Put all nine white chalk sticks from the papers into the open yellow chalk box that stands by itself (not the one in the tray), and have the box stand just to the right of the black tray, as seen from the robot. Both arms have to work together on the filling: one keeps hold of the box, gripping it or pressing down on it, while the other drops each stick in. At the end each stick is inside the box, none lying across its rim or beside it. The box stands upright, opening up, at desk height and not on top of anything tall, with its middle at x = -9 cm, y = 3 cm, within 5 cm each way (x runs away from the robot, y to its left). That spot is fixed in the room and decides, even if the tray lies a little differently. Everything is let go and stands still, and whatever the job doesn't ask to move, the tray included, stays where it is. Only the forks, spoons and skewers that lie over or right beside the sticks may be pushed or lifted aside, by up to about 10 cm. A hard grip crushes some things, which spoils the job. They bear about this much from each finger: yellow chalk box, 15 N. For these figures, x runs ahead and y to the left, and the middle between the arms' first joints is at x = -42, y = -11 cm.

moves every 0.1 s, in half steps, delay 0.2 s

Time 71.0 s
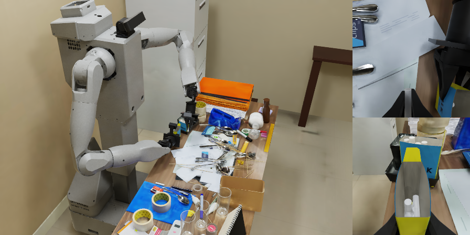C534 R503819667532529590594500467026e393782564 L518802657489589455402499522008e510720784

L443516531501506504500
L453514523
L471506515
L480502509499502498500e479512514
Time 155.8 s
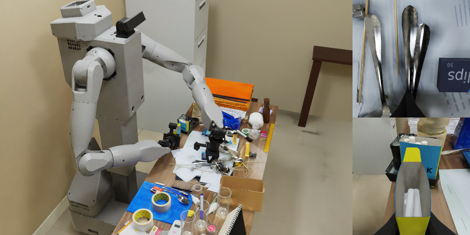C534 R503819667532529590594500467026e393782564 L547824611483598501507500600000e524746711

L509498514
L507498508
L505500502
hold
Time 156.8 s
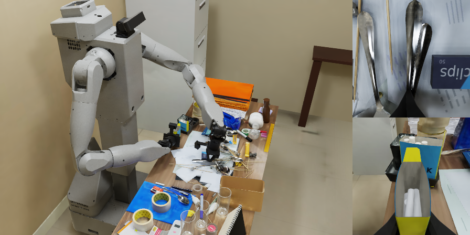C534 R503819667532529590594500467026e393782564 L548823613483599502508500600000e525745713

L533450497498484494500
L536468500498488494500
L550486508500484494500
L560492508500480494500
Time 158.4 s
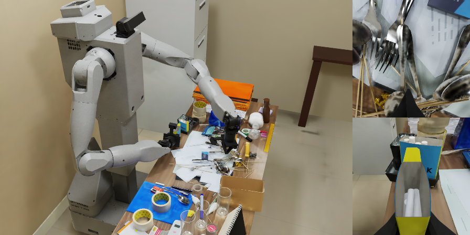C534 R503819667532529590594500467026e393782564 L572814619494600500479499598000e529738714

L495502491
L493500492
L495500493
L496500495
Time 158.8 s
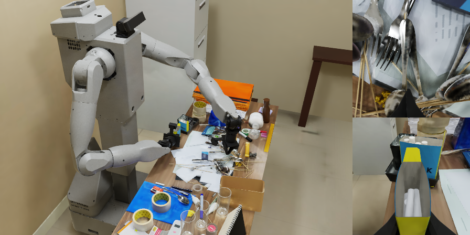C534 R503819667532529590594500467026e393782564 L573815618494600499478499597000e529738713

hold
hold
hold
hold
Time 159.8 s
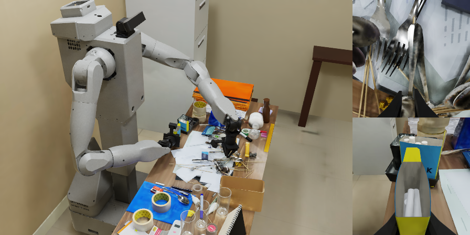C534 R503819667532529590594500467026e393782564 L572817615494600498478501597015e528740711

L499518503
L500514500
L500514500
L501516502
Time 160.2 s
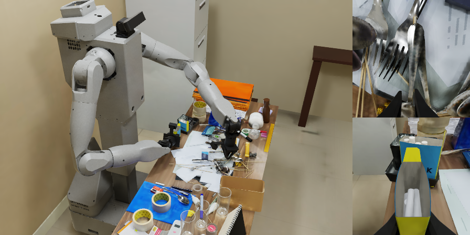C534 R503819667532529590594500467026e393782564 L572821616494600497477501597015e527741711

L501514502
L499508503
L499504503
hold
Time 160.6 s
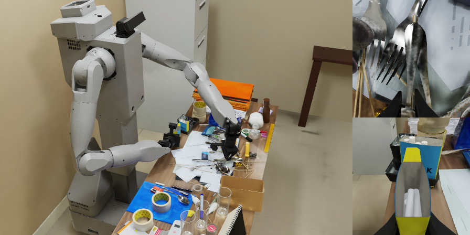C534 R503819667532529590594500467026e393782564 L572823616494600498477501597015e527741710

hold
L503502501
L503506501
L500504500
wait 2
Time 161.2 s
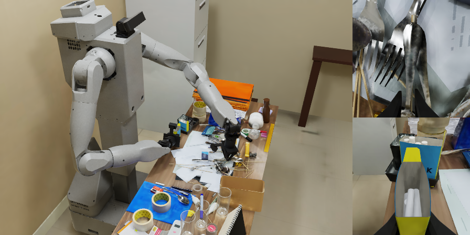C534 R503819667532529590594500467026e393782564 L573823616494600498478501597015e527742710

hold
L500502500501500502495
L500502500501500502495
L498500501500498500495
L498500501500500500495
L498500501500500500495
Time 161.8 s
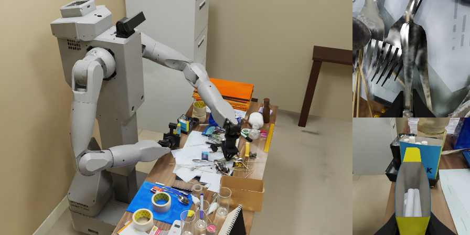C534 R503819667532529590594500467026e393782564 L573824616494600498478501597011e527742709

L500500500500500500495
L503500501500500500508
hold
hold
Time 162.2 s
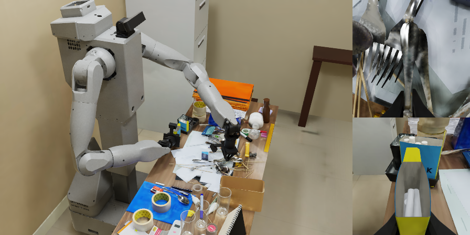C534 R503819667532529590594500467026e393782564 L572824615494600498478501598010e527742709

hold
hold
L500490500
L500480500
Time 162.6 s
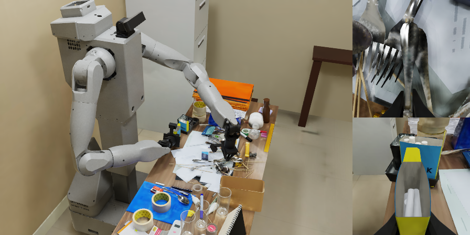C534 R503819667532529590594500467026e393782564 L572824615494600498478501598010e527742709

L506474504500496500500
L510472509500492500500
L517482517500488500500
L521490518500488500500
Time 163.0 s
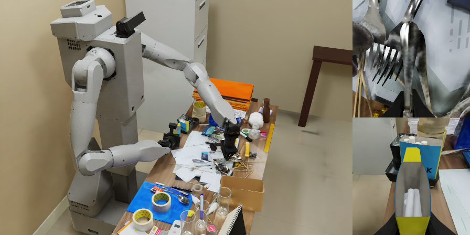C534 R503819667532529590594500467026e393782564 L572822616494600499477500597010e527741710

L517494517500490500500
L514498514500492500500
L513498512500494500500
L506498506
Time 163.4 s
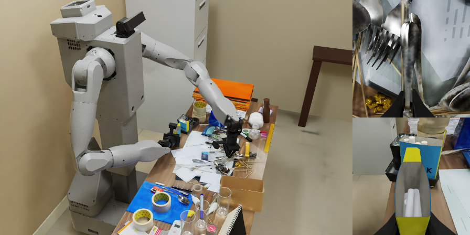C534 R503819667532529590594500467026e393782564 L575820619494600498471500596010e527741712

L506500504500496500500
L506506506
L506506506498496501500
L503502503
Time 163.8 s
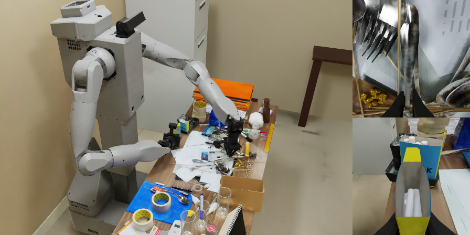C534 R503819667532529590594500467026e393782564 L577820621494600498468500595010e528741713

hold
hold
hold
hold
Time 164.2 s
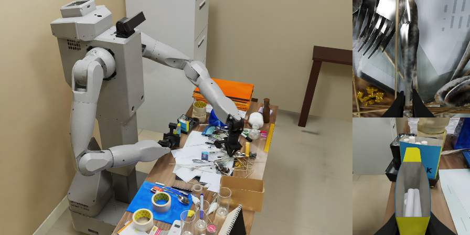C534 R503819667532529590594500467026e393782564 L577821621494600498467500594010e527741713

L500506500
L500512500
L500512500
L498508501
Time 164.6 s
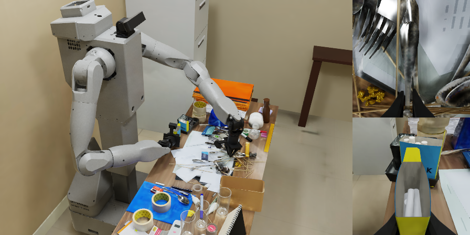C534 R503819667532529590594500467026e393782564 L577821621494600497467501594010e527741713

hold
hold
hold
L500500500502500499514
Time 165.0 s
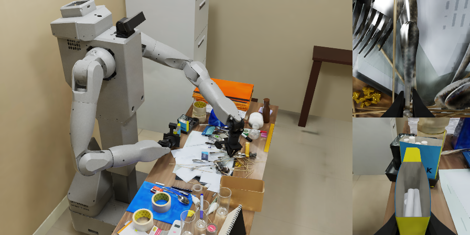C534 R503819667532529590594500467026e393782564 L578822622494600498466500594010e527741714

L500500500502500499507
L499498498
hold
hold
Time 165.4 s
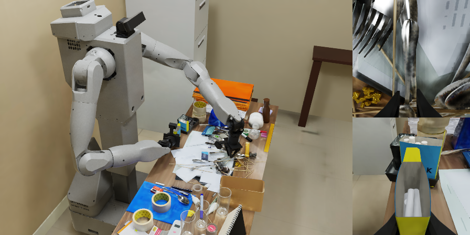C534 R503819667532529590594500467026e393782564 L578822622494600498466500594018e527741713

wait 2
L500486500
L501472502
L508466487
L516464469
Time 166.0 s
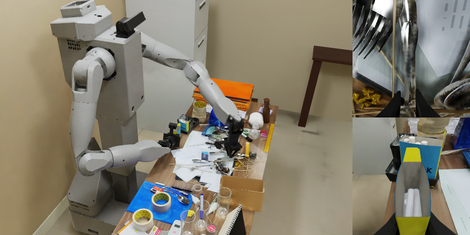C534 R503819667532529590594500467026e393782564 L576821621494600499467499594017e527741713

L517476460
L510488456
L499496456
L498500465
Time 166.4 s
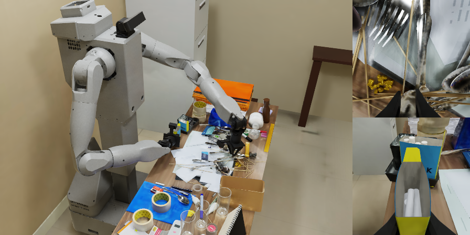C534 R503819667532529590594500467026e393782564 L581816617495600499465499594017e528739708

L502500476
L504500482
L505498490
L505498490
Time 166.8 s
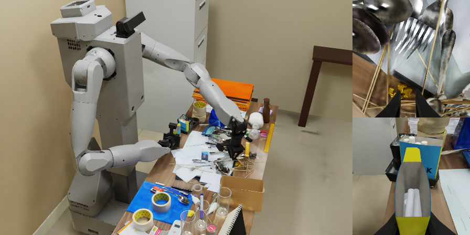C534 R503819667532529590594500467026e393782564 L579817610494600499466499594017e527739702

L506500487
L508500487
L503498484
L500496487
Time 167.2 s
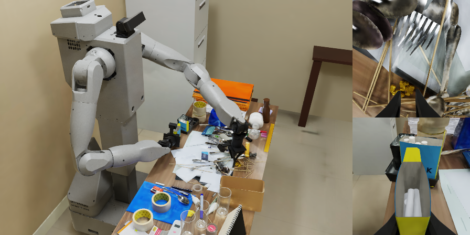C534 R503819667532529590594500467026e393782564 L581817610494600499465499594017e527739700

L502498493
L504498499
L504498501
L503498501
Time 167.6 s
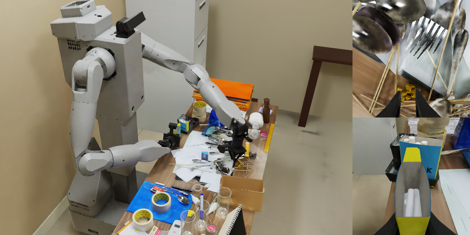C534 R503819667532529590594500467026e393782564 L580817608494600499466499594017e527739697

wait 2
L502510493498516501495
L502522487498532501495
L504534494502536499495
L499536492502536499495
L497528492500520500495
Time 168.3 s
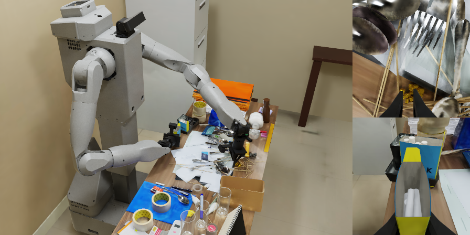C534 R503819667532529590594500467026e393782564 L582821608493600498482500598011e526738695

L499520498499506498495
L501516502
L502512506
L505510513
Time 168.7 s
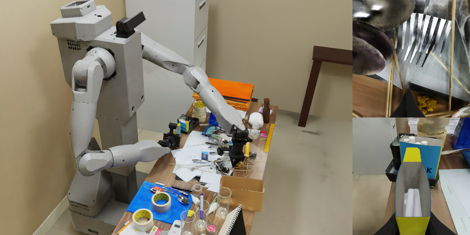C534 R503819667532529590594500467026e393782564 L581824605493600498493501600000e525739691

L506508517503498501508
L509506518
L511506519
L509506518
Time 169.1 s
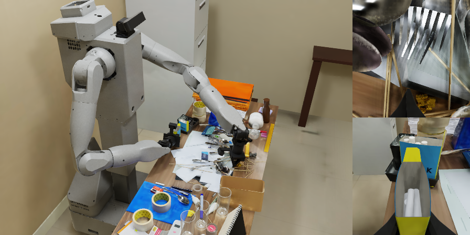C534 R503819667532529590594500467026e393782564 L582825606494600498492501600000e525739692

L511504517
L511504517
L507504514
L503502509
